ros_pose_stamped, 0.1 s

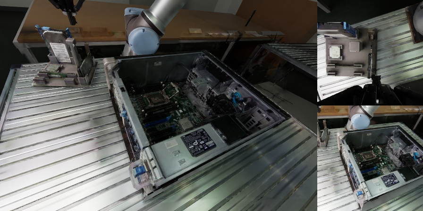R 92 -264 239, 0 0 -100, 29 96 0, 2. Camera 662 -234 415, -55 39 -74, 42 89 15
pose: {position: {x: 0.0918, y: -0.2638, z: 0.2394}, orientation: {x: -0.147, y: -0.989, z: 0.001, w: 0.000}}
gripper: {position: 0.0015}

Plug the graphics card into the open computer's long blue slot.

pose: {position: {x: 0.0873, y: -0.2659, z: 0.2107}, orientation: {x: -0.156, y: -0.988, z: 0.000, w: -0.007}}
gripper: {position: 0.0400}
